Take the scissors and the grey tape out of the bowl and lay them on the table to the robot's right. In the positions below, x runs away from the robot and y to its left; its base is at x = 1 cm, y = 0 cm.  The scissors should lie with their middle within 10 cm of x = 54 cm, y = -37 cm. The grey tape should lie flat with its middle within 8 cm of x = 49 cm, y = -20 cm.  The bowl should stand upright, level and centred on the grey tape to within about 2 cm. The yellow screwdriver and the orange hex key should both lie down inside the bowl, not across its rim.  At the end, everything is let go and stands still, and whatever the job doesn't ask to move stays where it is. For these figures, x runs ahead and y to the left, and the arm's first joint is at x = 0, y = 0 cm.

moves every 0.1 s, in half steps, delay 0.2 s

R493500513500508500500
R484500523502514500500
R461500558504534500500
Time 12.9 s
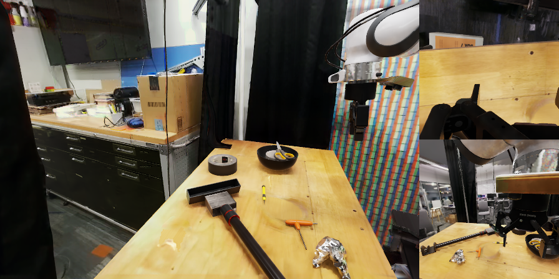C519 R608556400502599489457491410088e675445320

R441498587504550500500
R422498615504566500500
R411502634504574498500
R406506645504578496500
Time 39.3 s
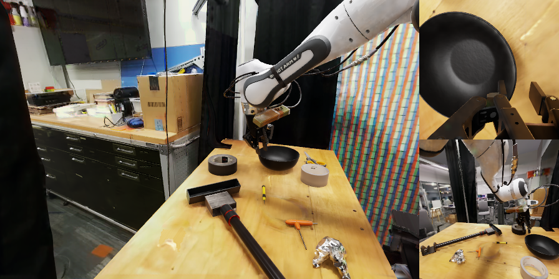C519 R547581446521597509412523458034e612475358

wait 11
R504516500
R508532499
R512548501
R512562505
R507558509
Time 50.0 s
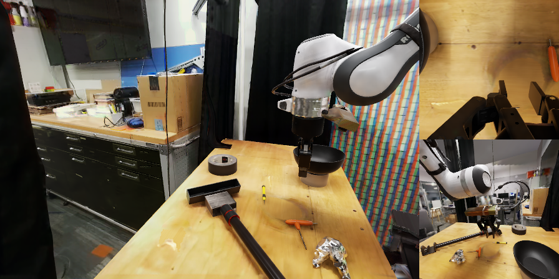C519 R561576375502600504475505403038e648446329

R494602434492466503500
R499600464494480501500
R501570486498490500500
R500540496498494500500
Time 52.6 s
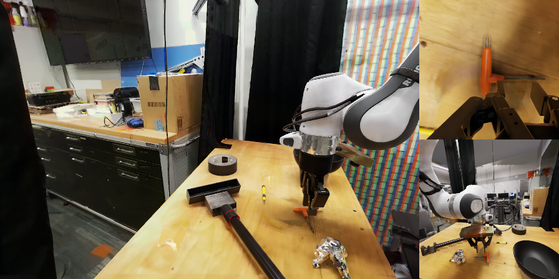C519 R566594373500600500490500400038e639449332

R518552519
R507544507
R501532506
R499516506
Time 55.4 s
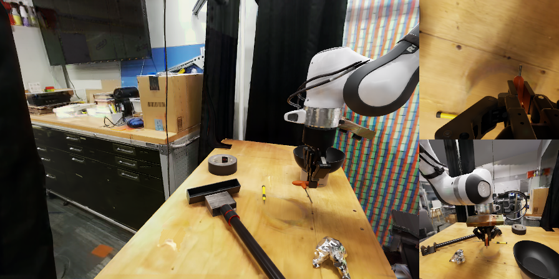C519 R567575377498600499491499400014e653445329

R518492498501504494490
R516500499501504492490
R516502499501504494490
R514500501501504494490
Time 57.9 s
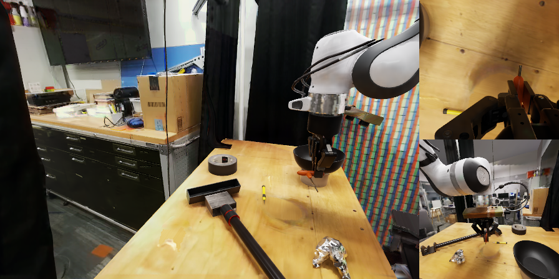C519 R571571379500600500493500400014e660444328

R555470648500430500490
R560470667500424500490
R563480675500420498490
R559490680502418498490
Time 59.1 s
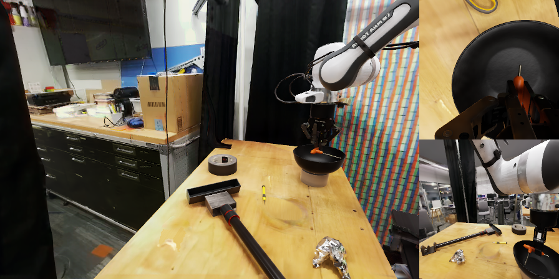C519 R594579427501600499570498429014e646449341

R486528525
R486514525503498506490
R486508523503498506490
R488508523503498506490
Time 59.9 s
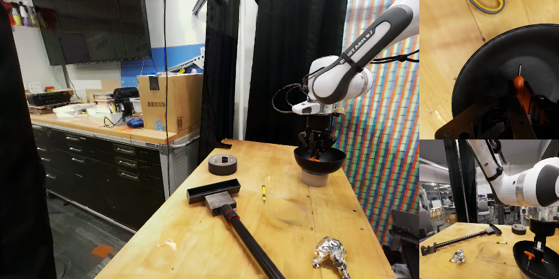C519 R593583429501600499571499429022e641451344

R495506506
R498504502
hold
hold
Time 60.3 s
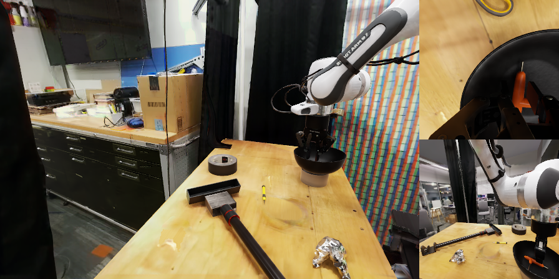C519 R592584430500600500571500430028e640452345

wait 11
R502480498
R502462498
R497414494498490498500
R497372490498478496500
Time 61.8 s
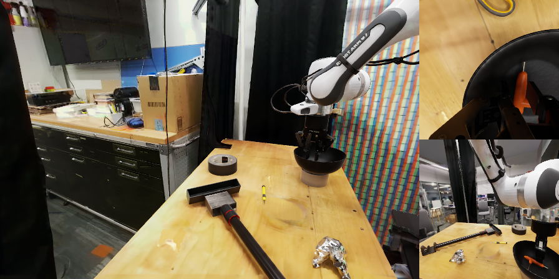C519 R591582431499600501572501430028e642451344

R455378468498464496500
R415400445498454498500
R379460422498452496506
R358512414499454492506
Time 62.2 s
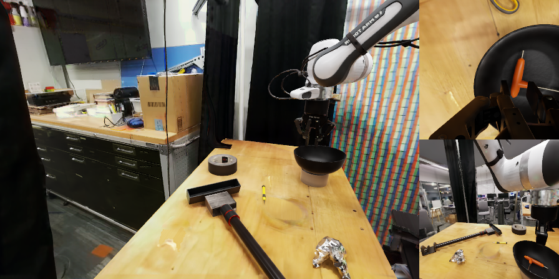C519 R584565427497600500582503443029e646448340

R352546414499456490506
R349562423501458490500
R346568431501458492500
R342568437501460494500
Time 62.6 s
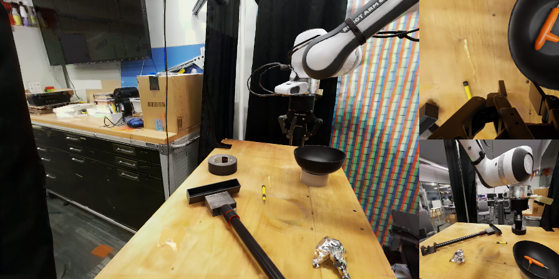C519 R562568412498600500593502463035e640450338

R365558451500468496500
R389548465500474498500
R431534488500484498500
R460522501500492498500
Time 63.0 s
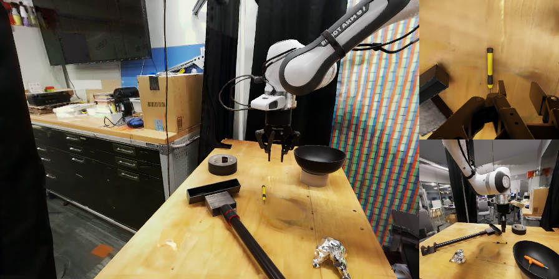C519 R545574403499600500598501478035e631453339

R479516508
R486512505
R490512503
R492512503
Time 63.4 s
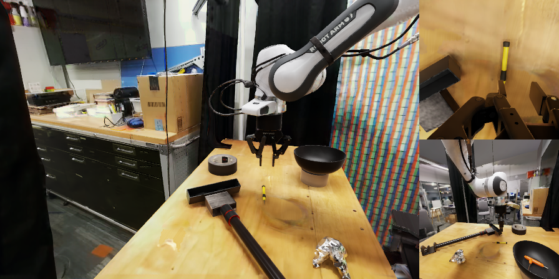C519 R541575403499600500598501481035e627455339

R492512501
R494510501
R496506500
hold
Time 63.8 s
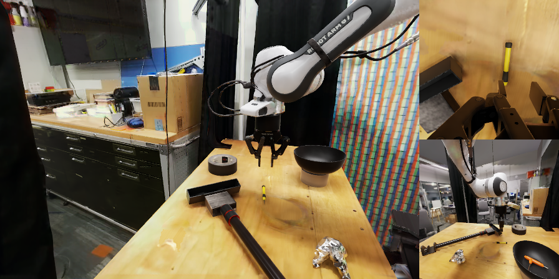C519 R540576404500600500598500481035e626456340

R502498496
R504496496
R504496496
R504496496
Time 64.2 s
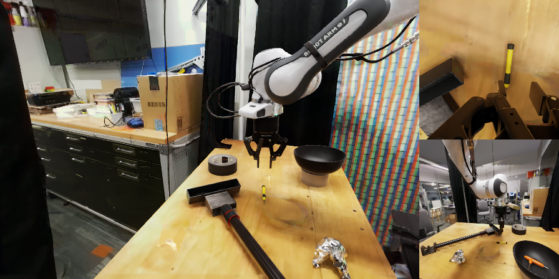C519 R540577404500600500598500482035e625457340

R504496498
R504496498
R504496498
R502496498
R502496498
R502496498
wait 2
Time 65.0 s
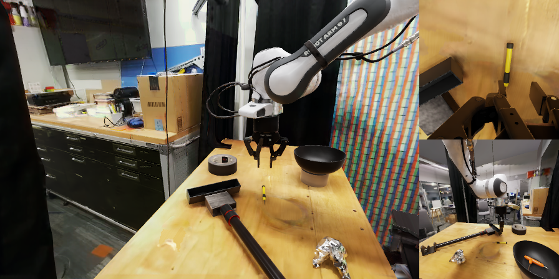C519 R540577404500600500598500482035e625456340

hold
R502502498
R504502498
R504516498
R504530496
R501566494502504500500
R498600496
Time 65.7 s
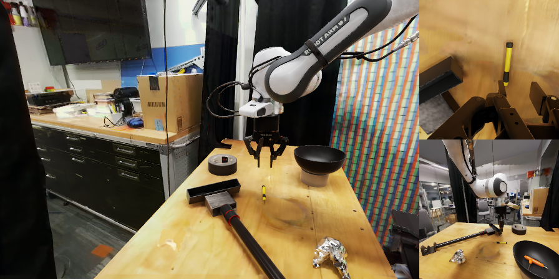C519 R541578403501600499598499481035e624457340

R492620501
R490628503
R489608507
R487584509
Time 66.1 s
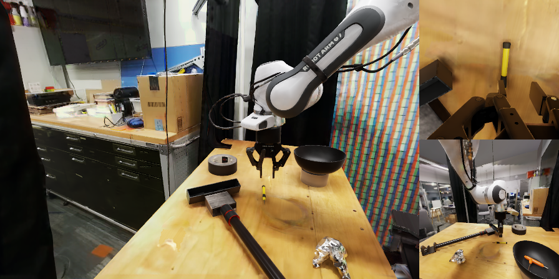C519 R542592401502600499598498480035e620460341

R487556511
R485536511
R485522511
R485516511
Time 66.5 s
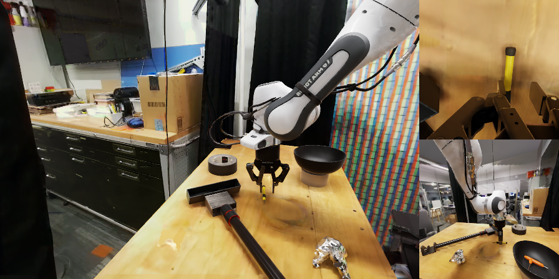C519 R542600401503600500598497479035e615463343

R485514511
R487514511
R489512511500500504465
R493510509500500502465
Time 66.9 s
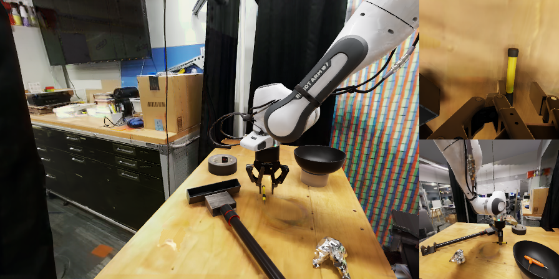C519 R541600402501600500598499480035e615464343

R492504505500500502468
R494500503500500500478
R496498500500500500488
R498498498500500500491
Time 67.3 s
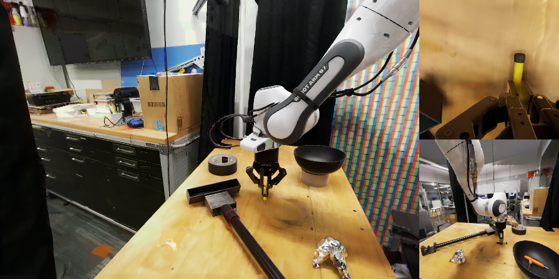C519 R541602403500600500598500480010e615465345

R500498498500500500491
R502498498500500500491
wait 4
R502486498
R502474498
R502436498
R504400498
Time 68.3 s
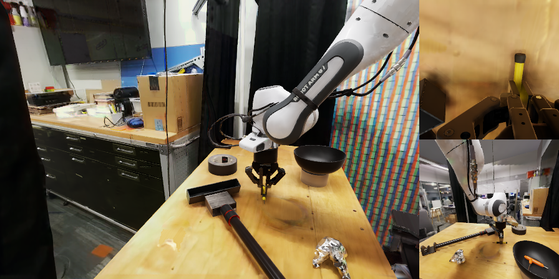C519 R540601403499600500598501480010e616464344

R508366497
R514346497
R518366496
R520396494501502494491
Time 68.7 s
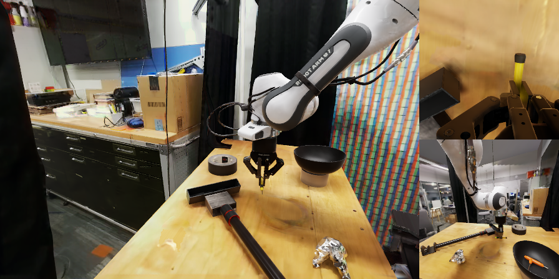C519 R538584403497600499598503481010e621460342

R522442494501504492491
R520476494501504492491
R518494498503504492491
R516500499503504492491
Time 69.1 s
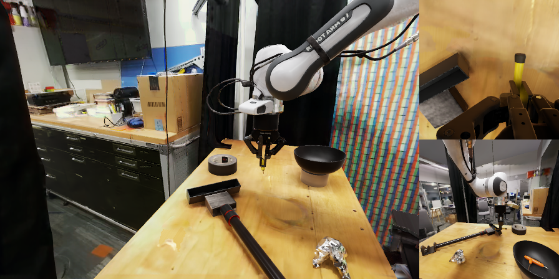C519 R538574403497600499598503481010e626456340

R516500499503502492491
R516500499503502492491
R512498499501502494491
R508498499
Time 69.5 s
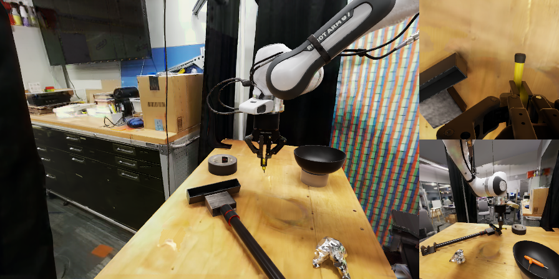C519 R539574403499600499598501480010e627455340

R504496500
R502496502
hold
hold
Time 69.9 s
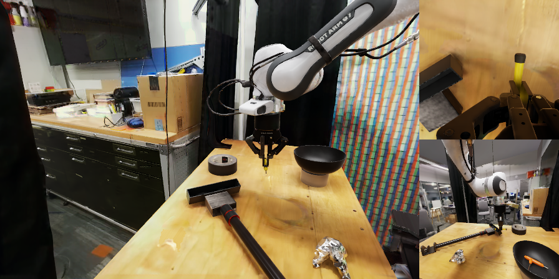C519 R540575403501600500598499479010e627455340

R498496500
R498496500
hold
hold
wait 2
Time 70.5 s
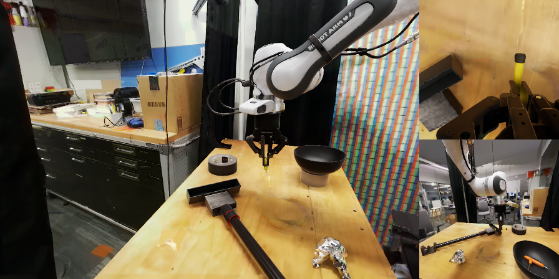C519 R540574403500600500598500479010e627455340

hold
R512498505500504500491
R527492510500508500491
R564480523500518500491
R599470534500528500491
R634466541500536502491
R654464543500542502491
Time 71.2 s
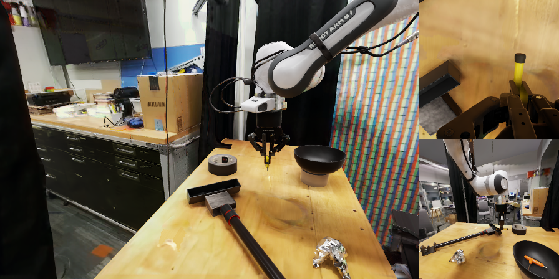C519 R548572408501600500596499471010e631453339

R664470540500544502491
R666478536500544502491
R664490534500544504491
R660496535500544504491
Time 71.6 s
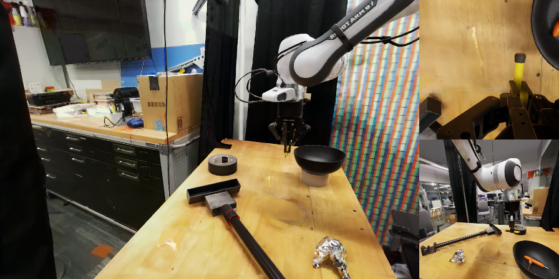C519 R571567417502600500587498450010e643449339

R649518533500542504491
R639536534502540504491
R592568522503528506491
R551592510504516504491
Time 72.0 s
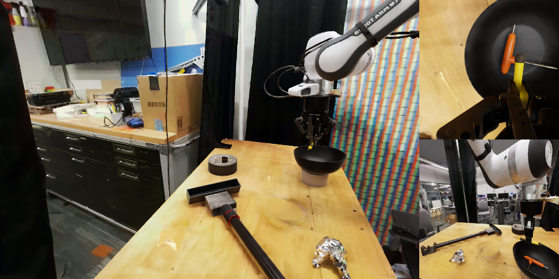C519 R592567423502600498576497435010e650447338

R514592499504506504491
R494586499
R490566503
R490546505
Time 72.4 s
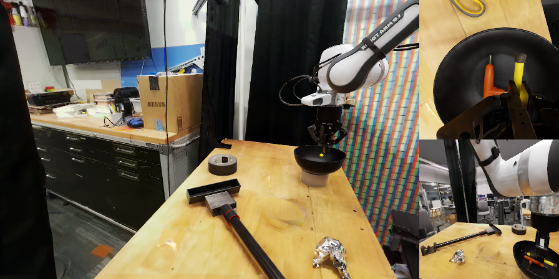C519 R599578424502600499571497430010e650447340

R491528507503500506491
R493516507503500506491
R492510505503498506491
R493510507503498506491
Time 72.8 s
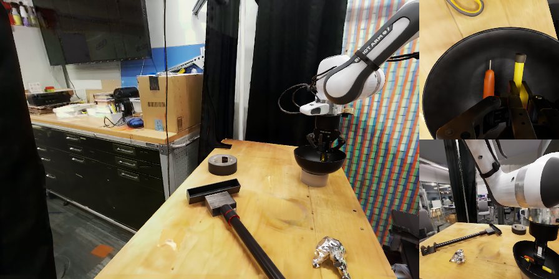C519 R599583424503600498571497429010e647449342

R493510507503498506519
R493510507503498506519
R494510504503498506518
R498508502502500504509
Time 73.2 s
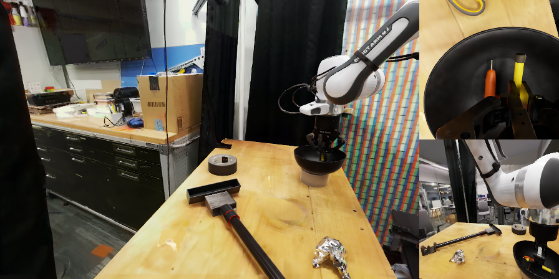C519 R598583424502600499571498430019e647449342

R502506500
hold
hold
hold
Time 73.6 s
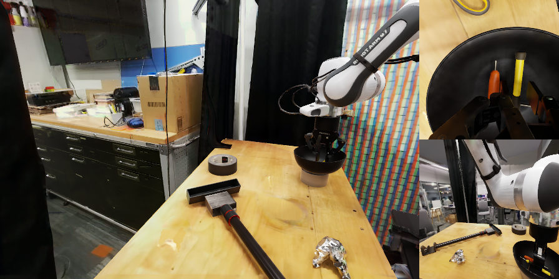C519 R598584424500600500571500430028e646449342

hold
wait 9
R500486498
R500474498
R500440498
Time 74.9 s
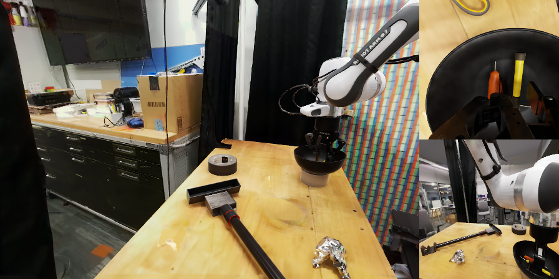C519 R598584425500600500571501430028e647449342

R504408496
R506378496
R508358497
R510378499
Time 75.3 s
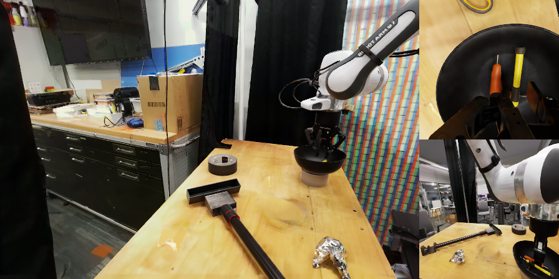C519 R597575424498600500572502430028e652447339

R510404499499502494500
R512446501499502492500
R510478501499502490500
R510496503499504490500
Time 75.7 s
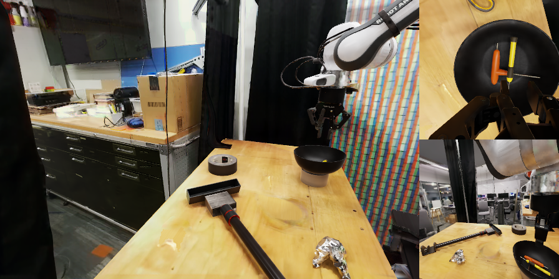C519 R597558424495600500572504431028e661445333

R508502505499504490500
R508502505499504490500
R509502507499502490500
R507500507499502490500
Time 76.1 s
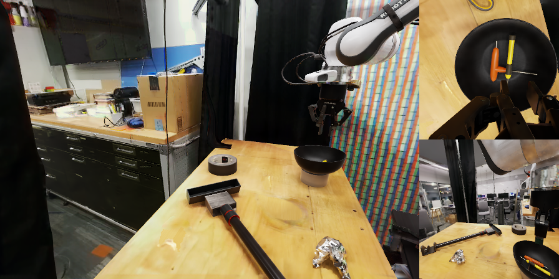C519 R597558423497600500572502430028e662445333

R503500508499502494500
R499500508
R496502504
R498502502
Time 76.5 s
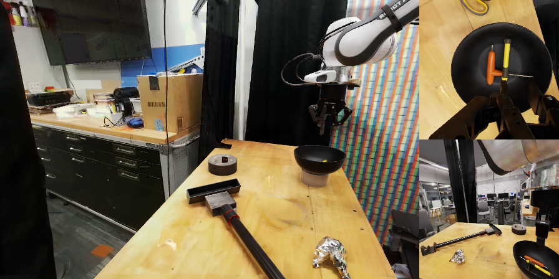C519 R598558424500600500571500430028e661445333

hold
hold
hold
hold
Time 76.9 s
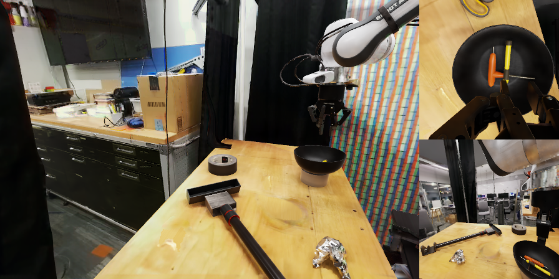C519 R598558425500600500571500429028e660445334

hold
hold
hold
hold
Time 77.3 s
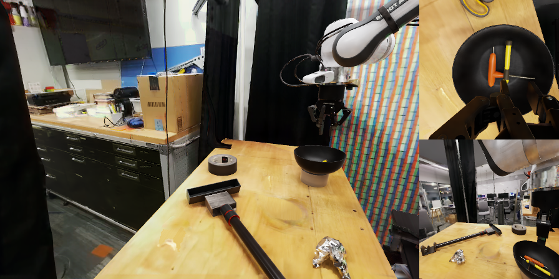C519 R598558425500600500571500429028e660445334

hold
hold
hold
hold
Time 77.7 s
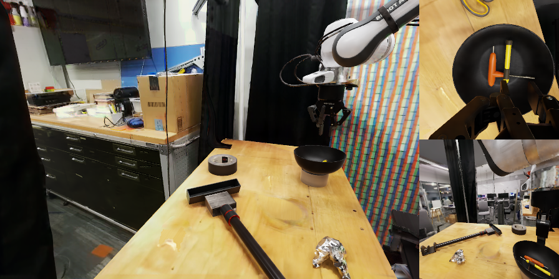C519 R598558424500600500571500430028e660445334

hold
hold
hold
hold
